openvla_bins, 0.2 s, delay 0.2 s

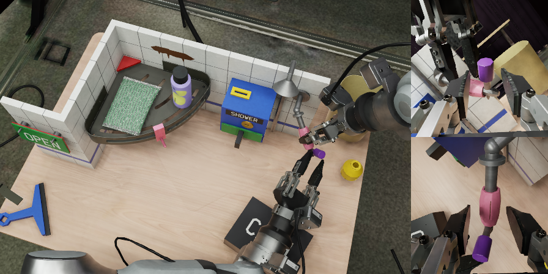R 220 -1 913, -37 23 90, 79 -43 43, 42. L 226 46 901, 49 -83 26, 73 56 39, 33. Camera 994, 0 -43 -90

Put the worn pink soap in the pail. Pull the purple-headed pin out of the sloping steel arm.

127 128 132 128 128 128 111 130 125 130 128 128 128 87
